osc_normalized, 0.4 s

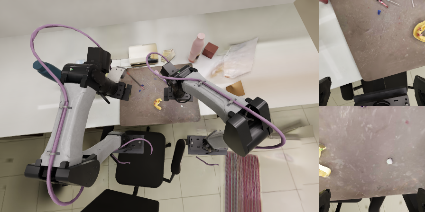R 232 -63 115, 1 -3 -100, -2 -100 3, 89. L 226 211 228, 18 -4 -98, -22 -97 0, 89. Camera 27 5 748, 25 4 -97, 1 -100 -4

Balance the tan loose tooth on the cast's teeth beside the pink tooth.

[-0.003, -0.058, 0.029, 0.002, 0.013, 0.006, -1.00, 0.000, 0.000, 0.000, 0.000, 0.000, 0.000, -1.00]
